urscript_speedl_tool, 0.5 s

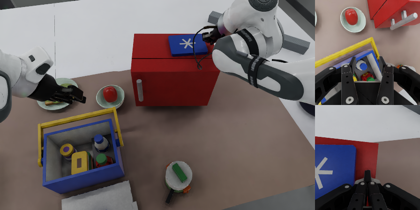R 221 531 657, -7 82 56, 99 0 12, 0. L -259 534 371, 35 89 29, 93 -32 -17, 51. Camera 834, 0 83 55, 100 0 0

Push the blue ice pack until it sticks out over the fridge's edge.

speedl(in_tool([0.001, -0.005, -0.001, 0.00, 0.00, 0.00]), a=5) # right
rq_move(255) # right
speedl(in_tool([0.000, 0.000, 0.000, 0.00, 0.00, 0.00]), a=5) # left
rq_move(109) # left
